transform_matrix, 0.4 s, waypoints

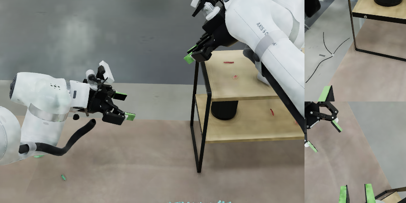R 637 -78 410, 22 59 -77, 94 -33 1, 22. L 620 93 221, 30 -81 -50, -93 -36 3, 87. Camera -196 -6 1075, 70 3 -71, 4 -100 0
right matrix: 0.250 0.942 0.222 0.637 0.732 -0.334 0.594 -0.078 0.634 0.014 -0.773 0.410; gripper: 0.022
left matrix: 0.208 -0.931 0.301 0.620 -0.461 -0.365 -0.809 0.093 0.863 0.029 -0.505 0.221; gripper: 0.087

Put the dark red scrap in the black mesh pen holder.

right matrix: 0.127 0.986 0.106 0.681 0.776 -0.165 0.608 -0.201 0.617 0.005 -0.787 0.395; gripper: 0.021
left matrix: 0.056 -0.950 0.307 0.635 -0.157 -0.312 -0.937 -0.054 0.986 0.004 -0.167 0.221
